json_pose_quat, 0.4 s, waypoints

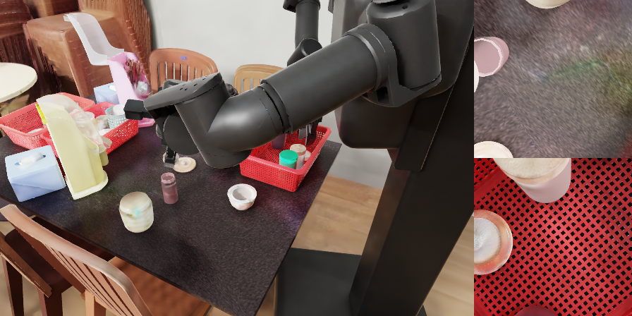R 74 -272 77, 0 0 -100, 50 -87 0, 40. L 463 8 155, 25 -16 -95, 10 -98 19, 44. Camera 169 759 700, 12 -81 -57, -99 -14 0
{"right": {"position": [0.074, -0.272, 0.077], "rotation": [0.002, -0.966, -0.258, 0.002], "gripper": 0.040}, "left": {"position": [0.463, 0.008, 0.155], "rotation": [0.090, 0.986, 0.062, 0.123], "gripper": 0.044}}

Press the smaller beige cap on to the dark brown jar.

{"right": {"rotation": [0.002, -0.966, -0.259, 0.002]}, "left": {"position": [0.471, 0.013, 0.143], "rotation": [0.043, 0.990, 0.122, 0.064], "gripper": 0.030}}
